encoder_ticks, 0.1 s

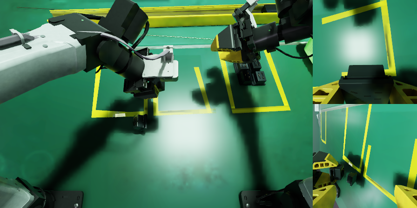R joints 3 107 83 -52 -52 2, 381 -159 157, 11 80 -60, 18 -60 -78, 62. L joints -35 102 77 -41 23 54, 305 16 123, 9 -53 -84, -99 4 -13, 44. Camera 52 13 563, 39 0 -92, 0 -100 0
2077,3264,2993,1453,1458,2073,62,1645,3211,2930,1580,2306,2666,44

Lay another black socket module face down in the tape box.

2105,3228,2922,1578,1318,2169,62,1691,3184,2888,1651,2451,2699,0
